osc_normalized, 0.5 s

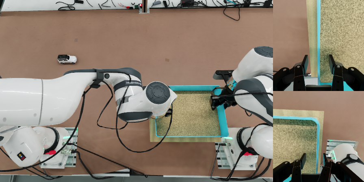R 140 -345 248, -27 4 -96, 2 -100 -5, 50. L 103 -38 240, -2 -7 -100, 0 -100 7, 50. Camera -36 34 1033, 32 2 -95, 0 -100 -2

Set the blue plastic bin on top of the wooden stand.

[0.027, -0.008, 0.249, 0.002, 0.002, 0.005, -0.14, 0.000, 0.006, 0.257, 0.000, 0.000, 0.000, -0.14]
